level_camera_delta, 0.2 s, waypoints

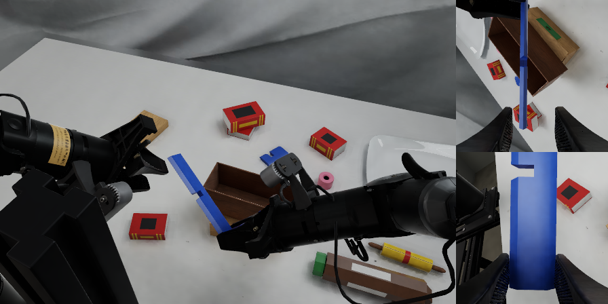R 9 473 299, -84 53 15, 46 52 72, 35. L -105 394 341, 60 71 38, -71 68 -15, 32. Camera 616, 0 72 70, 100 0 0

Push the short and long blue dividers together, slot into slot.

R491500499500496502489 L501496500504503497499
